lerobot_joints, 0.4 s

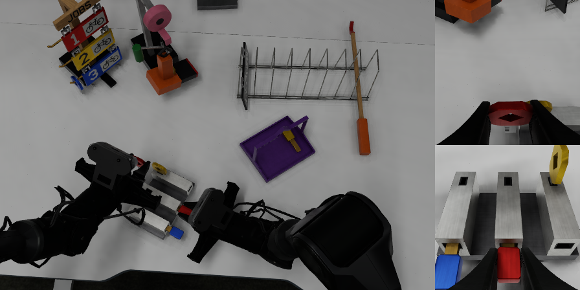R joints 42 122 -34 -25 -51 2, 253 23 40, 35 77 -53, 91 -41 0, 18. L joints -38 94 -25 -27 -30 16, 317 121 117, 76 -29 -59, -38 -93 -3, 30. Camera 4 -54 954, 40 3 -92, 7 -100 0
{"right_j1.pos": 41.9, "right_j2.pos": 121.9, "right_j3.pos": -33.9, "right_j4.pos": -25.1, "right_j5.pos": -51.1, "right_j6.pos": 2.2, "right_grip.pos": 18, "left_j1.pos": -38.0, "left_j2.pos": 93.8, "left_j3.pos": -25.5, "left_j4.pos": -27.4, "left_j5.pos": -29.8, "left_j6.pos": 15.8, "left_grip.pos": 30}

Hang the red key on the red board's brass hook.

{"right_j1.pos": 41.5, "right_j2.pos": 121.4, "right_j3.pos": -32.4, "right_j4.pos": -24.6, "right_j5.pos": -51.8, "right_j6.pos": 1.5, "right_grip.pos": 0, "left_j1.pos": -22.9, "left_j2.pos": 98.2, "left_j3.pos": -38.6, "left_j4.pos": -33.2, "left_j5.pos": -8.6, "left_j6.pos": 32.7, "left_grip.pos": 0}
